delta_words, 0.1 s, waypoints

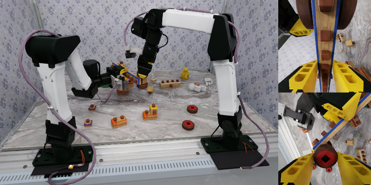R 18 305 709, -25 97 6, 19 -1 98, 51. L -65 340 772, 83 -1 55, 2 100 -1, 31. Camera 510, 0 50 87, 100 0 0

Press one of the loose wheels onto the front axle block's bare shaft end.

R right 8 down 23 near 5 tipnear 3 ccw 1 tipright 4 close 40 L up 20 away 1 tipaway 4 tipright 2 close 31
